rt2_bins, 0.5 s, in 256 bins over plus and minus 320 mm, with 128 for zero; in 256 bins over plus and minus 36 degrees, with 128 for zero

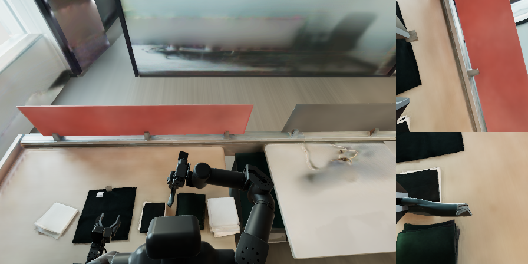R 380 44 281, 5 27 -96, -16 -95 -28, 9. L 260 367 196, 95 -4 -31, -11 -97 -22, 74. Camera -54 -57 1277, 63 -3 -78, -3 -100 2

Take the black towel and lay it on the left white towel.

0 130 167 130 134 128 111 255 128 78 130 86 78 102 63
